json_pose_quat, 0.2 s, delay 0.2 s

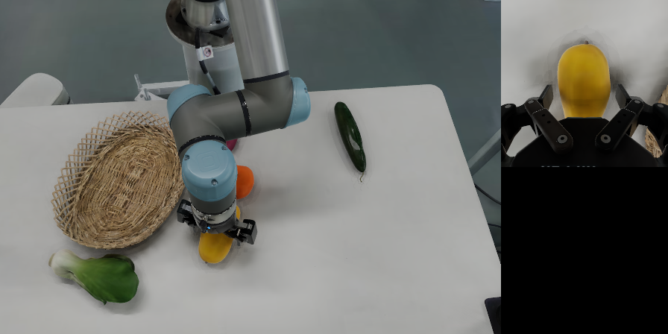R 552 287 15, 0 0 -100, 10 -100 0, 88. Camera 789 446 869, -42 -17 -89, -40 92 2
{"arm": {"position": [0.552, 0.287, 0.015], "rotation": [0.001, 0.999, 0.050, -0.001], "gripper": 0.088}}

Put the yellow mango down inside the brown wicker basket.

{"arm": {"position": [0.551, 0.288, 0.014], "rotation": [0.001, 0.999, 0.050, 0.000], "gripper": 0.047}}
